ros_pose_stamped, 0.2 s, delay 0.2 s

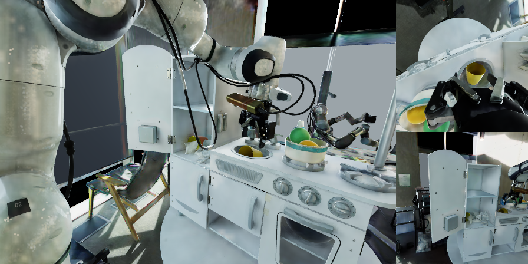R 582 -232 506, 15 10 -98, 54 82 17, 89. Camera -84 -362 699, 85 46 -24, 48 -87 3
pose: {position: {x: 0.5816, y: -0.2316, z: 0.5063}, orientation: {x: 0.288, y: 0.953, z: 0.073, w: 0.059}}
gripper: {position: 0.0890}

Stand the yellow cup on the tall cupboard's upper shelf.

pose: {position: {x: 0.6156, y: -0.2365, z: 0.4982}, orientation: {x: 0.305, y: 0.947, z: 0.079, w: 0.053}}
gripper: {position: 0.0896}
